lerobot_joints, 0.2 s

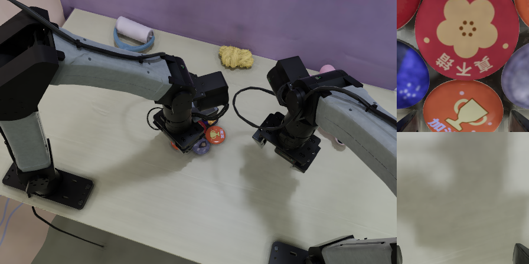R joints 35 85 59 -63 0 56, 201 -169 83, 1 1 -100, -35 -94 -1, 75. L joints -53 105 66 -50 0 -23, 193 58 17, 0 0 -100, -49 -87 0, 59. Camera -101 -67 711, 42 11 -90, 30 -95 2
{"right_j1.pos": 34.8, "right_j2.pos": 85.1, "right_j3.pos": 59.0, "right_j4.pos": -63.4, "right_j5.pos": -0.3, "right_j6.pos": 55.6, "right_grip.pos": 76, "left_j1.pos": -52.5, "left_j2.pos": 105.2, "left_j3.pos": 65.7, "left_j4.pos": -50.2, "left_j5.pos": -0.1, "left_j6.pos": -23.4, "left_grip.pos": 60}

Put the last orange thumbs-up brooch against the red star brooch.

{"right_j1.pos": 34.8, "right_j2.pos": 85.1, "right_j3.pos": 59.0, "right_j4.pos": -63.4, "right_j5.pos": -0.3, "right_j6.pos": 55.6, "right_grip.pos": 77, "left_j1.pos": -53.4, "left_j2.pos": 100.7, "left_j3.pos": 65.2, "left_j4.pos": -50.7, "left_j5.pos": 0.2, "left_j6.pos": -23.2, "left_grip.pos": 65}
